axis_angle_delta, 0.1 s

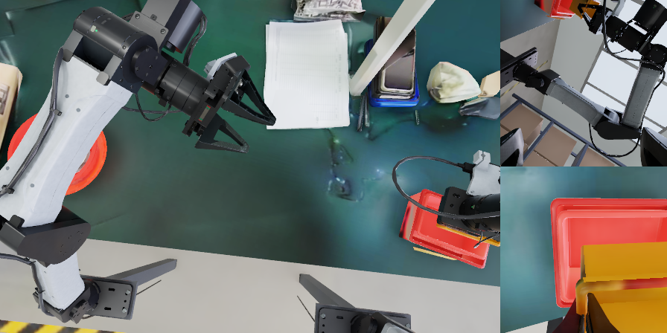R 256 -423 146, 5 -11 -99, -23 -97 9, 3. L 323 -26 320, -34 -88 -33, 30 -44 85, 77. Camera 176 -39 750, 21 2 -98, 11 -99 0

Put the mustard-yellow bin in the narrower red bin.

right position: -0.3 -0.8 -0.4; rotation: 0.58 0.80 -0.17 3.2; gripper: 0.0
left position: 0.0 0.0 0.0; rotation: -0.41 -0.91 -0.05 0.1; gripper: 7.8
